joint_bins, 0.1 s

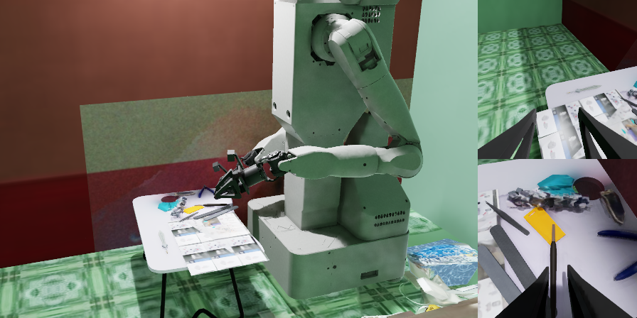R joints 33 -11 17 108 -26 -19 -38, 334 -179 50, 68 -21 -70, -29 -96 1, 23. L joints -28 16 3 -123 8 30 15, 448 234 255, 85 -28 -44, -32 -95 -1, 52. Camera 894 1714 926, -31 -89 -34, -94 33 0

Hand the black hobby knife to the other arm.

127 128 128 125 128 129 129 64 134 140 123 134 129 128 143 110
